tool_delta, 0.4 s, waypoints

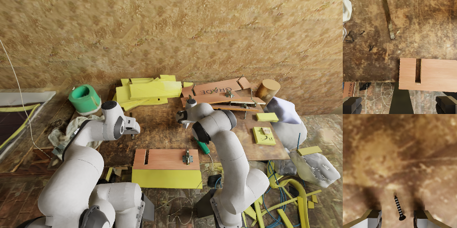R 149 1078 744, 1 100 0, 47 0 88, 34. L -291 763 437, -1 100 2, 100 1 4, 78. Camera 1091, -1 79 62, 100 1 0

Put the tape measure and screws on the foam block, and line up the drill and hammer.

R500499501500500500499
